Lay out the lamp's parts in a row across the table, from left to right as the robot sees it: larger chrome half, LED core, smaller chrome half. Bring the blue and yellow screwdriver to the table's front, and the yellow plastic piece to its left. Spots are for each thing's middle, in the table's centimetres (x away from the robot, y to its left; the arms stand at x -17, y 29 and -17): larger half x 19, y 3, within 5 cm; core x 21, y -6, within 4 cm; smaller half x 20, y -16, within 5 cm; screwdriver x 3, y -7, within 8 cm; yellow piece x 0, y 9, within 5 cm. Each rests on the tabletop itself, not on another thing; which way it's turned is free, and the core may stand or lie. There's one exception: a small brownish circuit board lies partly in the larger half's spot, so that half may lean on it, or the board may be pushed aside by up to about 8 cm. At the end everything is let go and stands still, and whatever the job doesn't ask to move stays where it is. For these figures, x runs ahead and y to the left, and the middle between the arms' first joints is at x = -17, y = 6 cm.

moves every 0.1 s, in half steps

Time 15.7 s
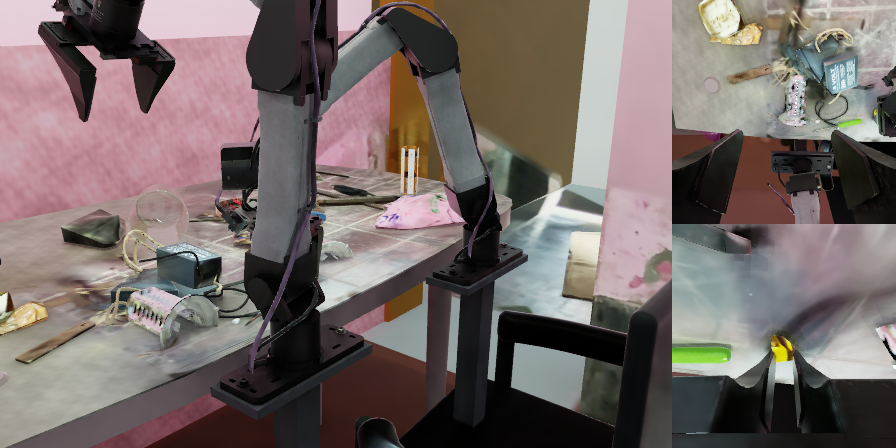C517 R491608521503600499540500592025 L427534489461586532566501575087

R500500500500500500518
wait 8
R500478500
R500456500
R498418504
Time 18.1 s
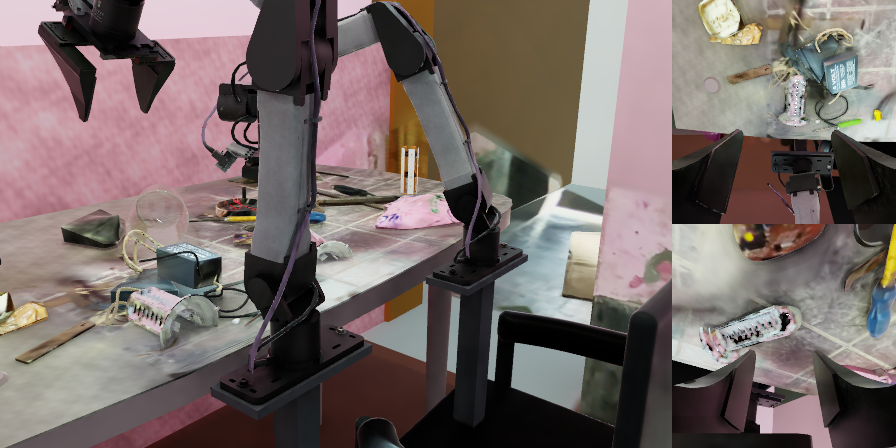C517 R483591575501600499500501600058 L427534489461586532566501575087

R496488640500442497500
R502488613500448494500
R503490594499456493500
R509490564499464493500
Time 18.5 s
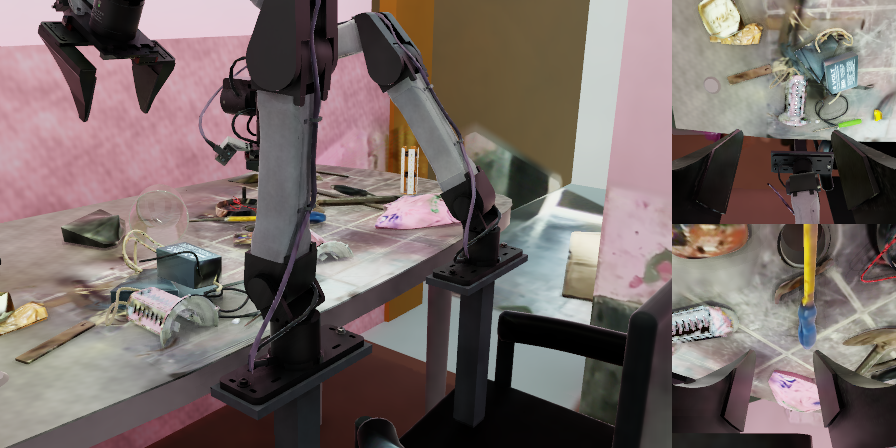C517 R481591594500600500480500598058 L427534489461586532566501575087

R511490546498472494500
R515488526498482494500
R513488518499488496500
R512490511499492496500
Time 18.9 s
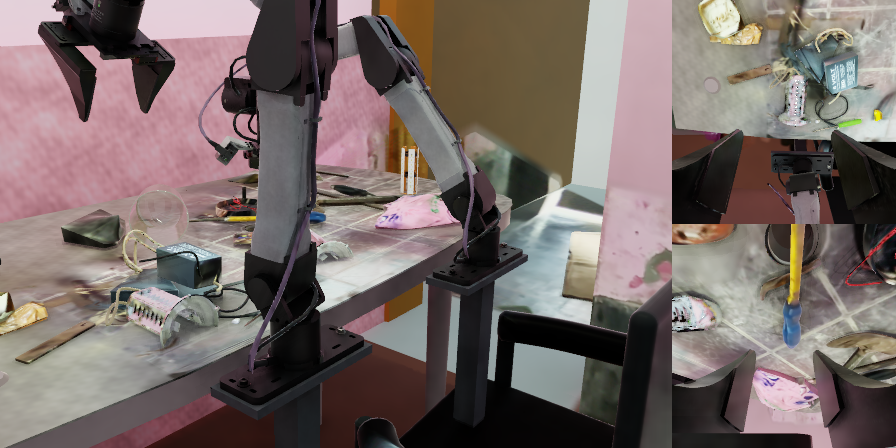C517 R481591597501600500472501596058 L427534489461586532566501575087

R511492509499494496500
R511492509
R511492509
R511492509
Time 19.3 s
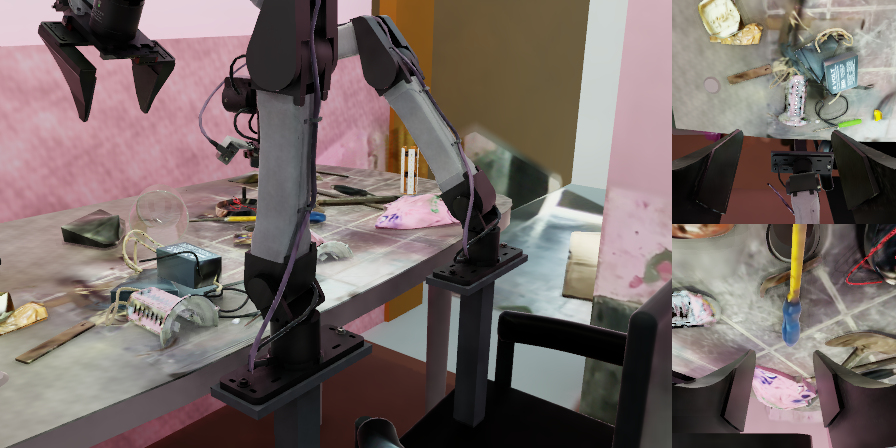C517 R481590598502600499471501596058 L427534489461586532566501575087

R508494506
R505498503
hold
hold
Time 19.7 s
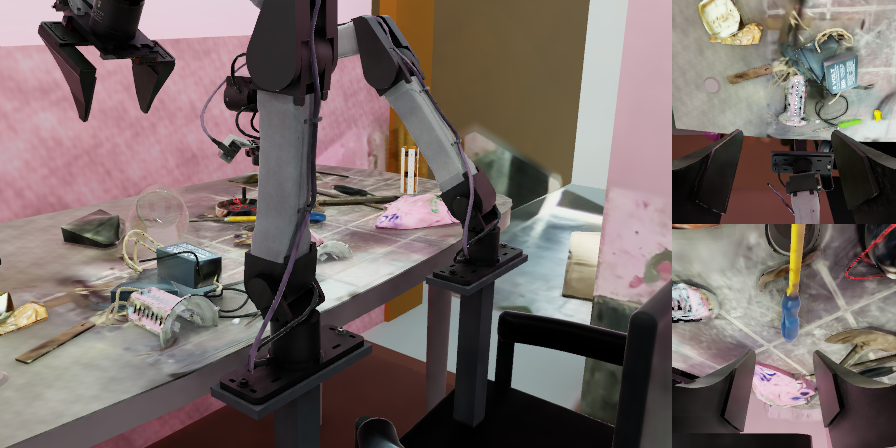C517 R482590598503600499470502595058 L427534489461586532566501575087

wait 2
R497522503
R497542505
R497558508
R495566510
R491560511
